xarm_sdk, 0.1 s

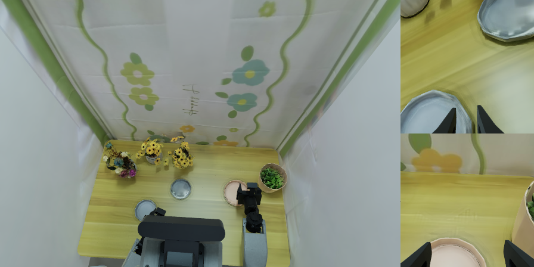R 452 -262 143, 90 2 -44, 3 -100 2, 63. L 326 170 54, 82 -6 -58, -30 -90 -33, 18. Camera 64 -33 1323, 49 1 -87, 5 -100 2
right.set_servo_cartesian([451.8, -261.8, 143.3, 178.0, -64.1, 3.5])
right.set_gripper_position(598)
left.set_servo_cartesian([325.9, 170.2, 53.9, -150.2, -48.4, -41.7])
left.set_gripper_position(173)

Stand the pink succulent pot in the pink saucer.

right.set_servo_cartesian([484.8, -291.6, 173.6, 168.9, -62.9, 13.6])
right.set_gripper_position(343)
left.set_servo_cartesian([326.0, 170.2, 54.0, -150.2, -48.4, -41.7])
left.set_gripper_position(184)
